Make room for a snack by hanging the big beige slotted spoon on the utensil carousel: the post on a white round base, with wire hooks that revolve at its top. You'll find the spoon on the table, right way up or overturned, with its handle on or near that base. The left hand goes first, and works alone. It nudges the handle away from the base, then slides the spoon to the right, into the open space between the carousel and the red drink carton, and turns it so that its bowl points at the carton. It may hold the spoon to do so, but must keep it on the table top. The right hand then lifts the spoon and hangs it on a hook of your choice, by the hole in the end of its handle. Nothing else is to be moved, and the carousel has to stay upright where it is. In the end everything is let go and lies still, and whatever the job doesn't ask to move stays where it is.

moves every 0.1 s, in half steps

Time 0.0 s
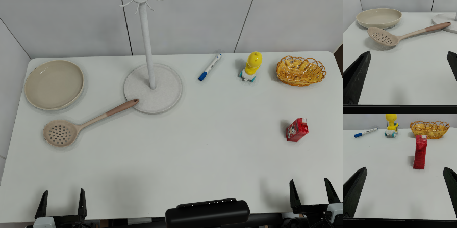C564 R593684290495501600600503505090 L428685284494501600600501506090

L502476502486502507460
L502452504473504515460
L503432512467506516463
L505430518465508516482
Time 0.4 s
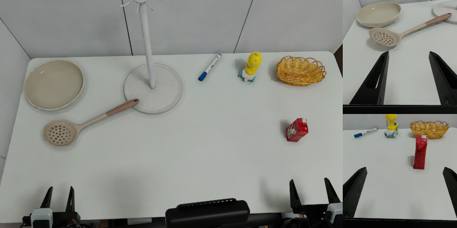C564 R593684290495501600600503505090 L429677285496517598599511502044

L505438530463508516493
L504438538465510516500
L506446548465510516500
L509450553465514516500
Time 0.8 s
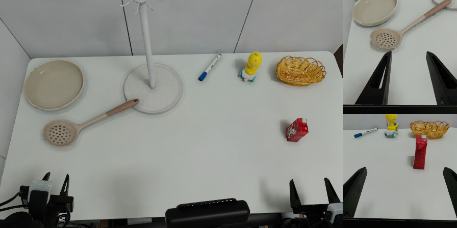C564 R593684290495501600600503505090 L430666292500539592597522491041

L509458561465512518500
L505462566465510516500
L512472573465516516500
L510478579467514516500
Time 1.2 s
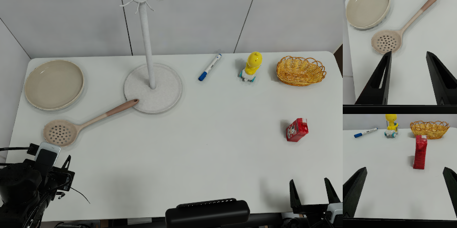C564 R593684290495501600600503505090 L431660303502558581592531476041

L512488581467514516500
L514494583467516516500
L509498557479510511500
L509506557480508509500
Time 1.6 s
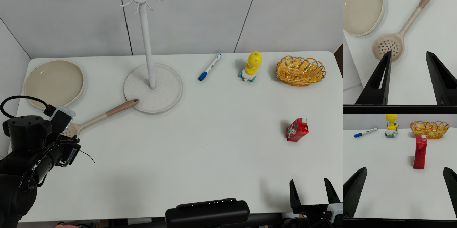C564 R593684290495501600600503505090 L434659315502572569587533462041

L513510561475514513500
L511506553482510509500
L513520555480510509500
L515524561477514513500
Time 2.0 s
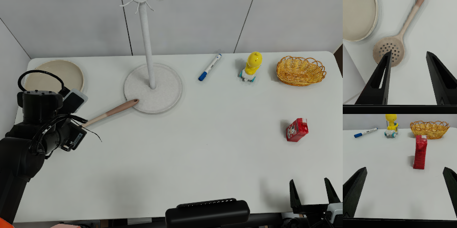C564 R593684290495501600600503505090 L436661324502581559580533451041

L513516555484512509500
L513530555480512509500
L517536555475514511500
L516528551482512509500
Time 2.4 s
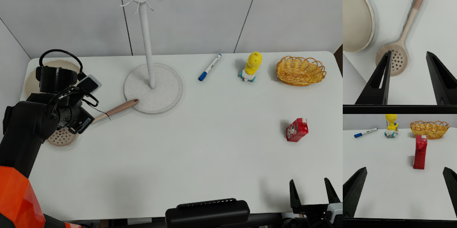C564 R593684290495501600600503505090 L439666334502588547573531439041

L518540551480512509500
L518546551477514511500
L516538547482514509500
L516552545480514509500
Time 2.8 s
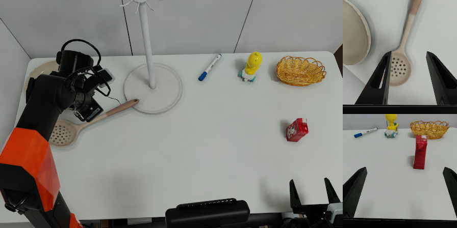C564 R593684290495501600600503505090 L442673342500594534565526429041

L518556545478514509500
L518550539482512507500
L516560537480514507500
L516562533480516509500
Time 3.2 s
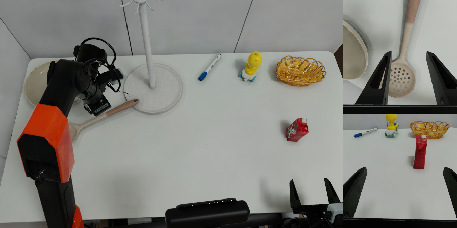C564 R593684290495501600600503505090 L445683349498598522556519420041

L517558531482514507500
L511540521488508505500
L507532514490506504500
L507528512492506504500
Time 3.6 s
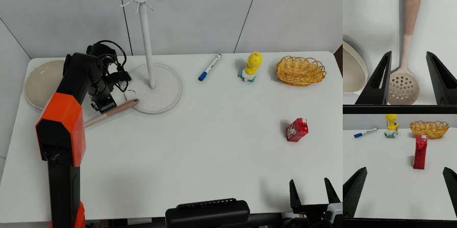C564 R593684290495501600600503505090 L447691352495599513551513415041

L507528512492506504500
L506528508492506504500
L506524508494504502500
L504516508496504502500
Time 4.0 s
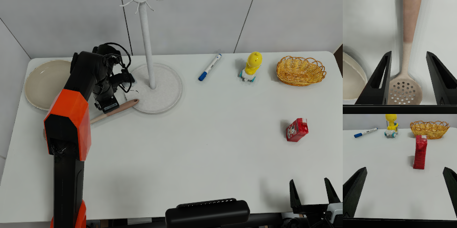C564 R593684290495501600600503505090 L448695353494599508548510413041

L504514506496504502500
L504514506496504502500
L504514506
L504512506498504502500
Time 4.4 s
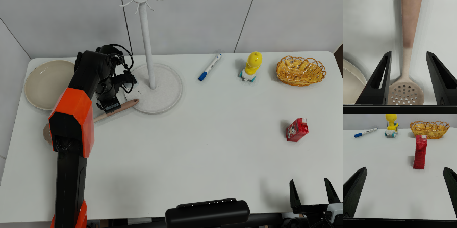C564 R593684290495501600600503505090 L449698354493600505546508411041

L502506504
hold
hold
L500496502
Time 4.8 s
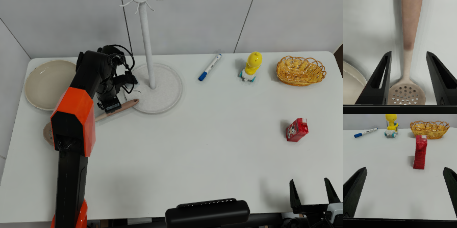C564 R593684290495501600600503505090 L449699354493600505545507411041

hold
hold
hold
hold
L498520500494500502500
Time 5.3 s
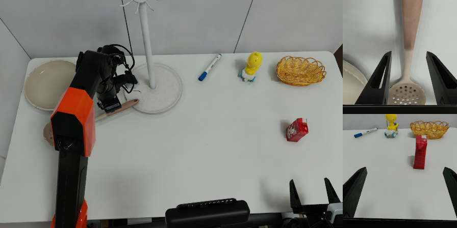C564 R593684290495501600600503505090 L449699354493600505545507411041

L498536500488498501500
L496544498486498501500
L496534500490500502500
L496524498494500502500
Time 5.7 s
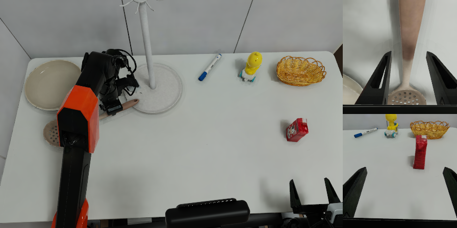C564 R593684290495501600600503505090 L449706354491600498544502410041

L498522498
L498520498496498500500
L494522492494498500500
L494522494494498500500
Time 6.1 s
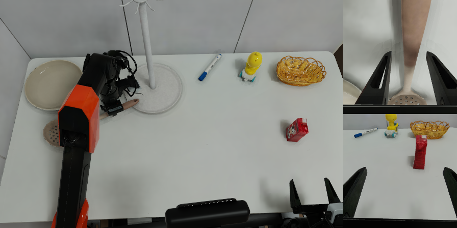C564 R593684290495501600600503505090 L449708355491600498544502410041

L494516492
L496514494
L494518494
L494514492
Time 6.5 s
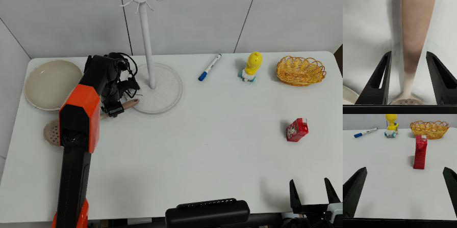C564 R593684290495501600600503505090 L449711355491600497544501410041

L494508492496498500492
L496502494498498500492
L496502494498498500484
L496502494498500500484
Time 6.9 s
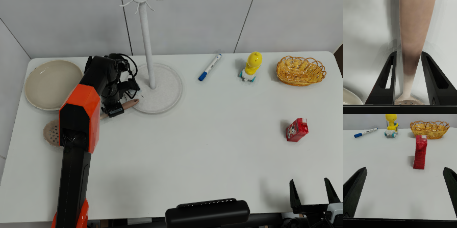C564 R593684290495501600600503505090 L449711354491600496544501410025

L496502494498500500484
L496502498498498500487
L496500498498498500488
L498500500500500500492
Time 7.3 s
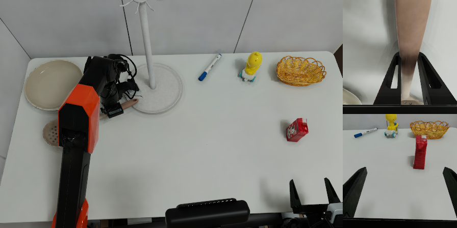C564 R593684290495501600600503505090 L448711354491599496545500410019

L500500500500500500492
L500500500500500500492
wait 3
L496500496500484500490
L492500490502468498490
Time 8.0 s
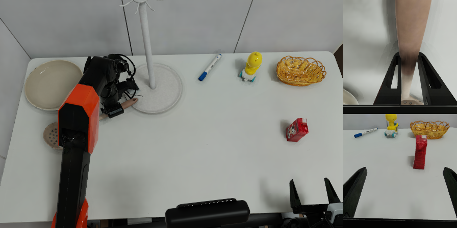C564 R593684290495501600600503505090 L448711354491600495551500414019

L489500485500462498490
L485500481500462498490
L487500483500462500490
L487500481500460498490
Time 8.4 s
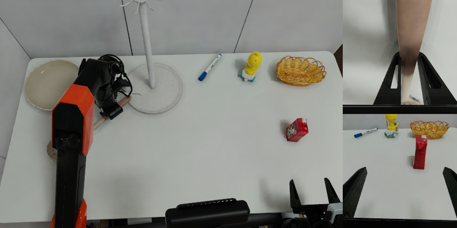C564 R593684290495501600600503505090 L446712351493600494570501429019

L487500483500462498490
L487498483500462498490
L491496484500462498490
L493496486502462498490
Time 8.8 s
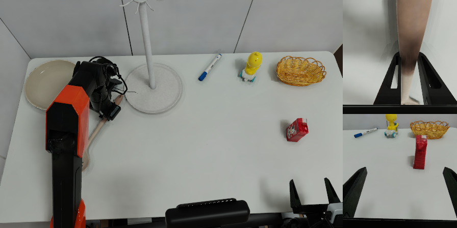C564 R593684290495501600600503505090 L444712349496600493587500451019

L499496484502462498490
L505498482502462498490
L519498483500464498490
L531498483500464498490
